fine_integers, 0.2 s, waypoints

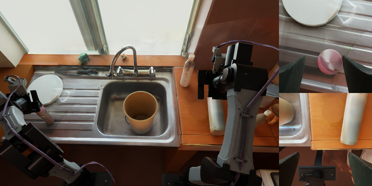R 276 -279 325, 51 -2 -86, -2 -100 1, 87. L 307 520 168, 75 17 -64, 19 -98 -4, 66. Camera -81 -29 872, 55 4 -83, 4 -100 -2
27639,-27933,32519,30101,-211,8332,8700,30714,51971,16831,-27293,-2382,-12758,6557

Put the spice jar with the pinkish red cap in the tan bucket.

27643,-27931,32533,30098,-212,8342,8700,29881,50932,14155,-28000,-2942,-11986,6556
